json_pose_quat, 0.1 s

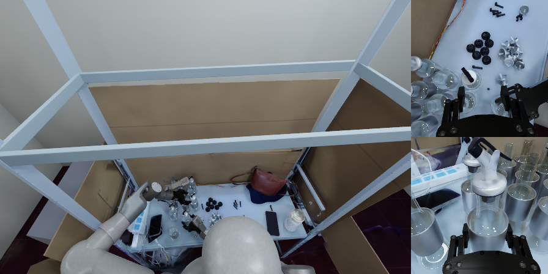R 367 197 88, 64 72 -27, 75 -66 0, 53. L 442 186 234, 23 -61 -76, -93 -36 0, 53. Camera -47 78 1229, 71 -1 -71, -4 -100 -2
{"right": {"position": [0.367, 0.197, 0.088], "rotation": [0.248, -0.725, -0.328, -0.553], "gripper": 0.053}, "left": {"position": [0.442, 0.186, 0.234], "rotation": [0.198, 0.773, -0.531, 0.286], "gripper": 0.053}}

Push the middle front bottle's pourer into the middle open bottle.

{"right": {"position": [0.349, 0.186, 0.090], "rotation": [0.267, -0.714, -0.347, -0.546], "gripper": 0.012}, "left": {"position": [0.409, 0.186, 0.240], "rotation": [0.198, 0.771, -0.531, 0.290], "gripper": 0.054}}
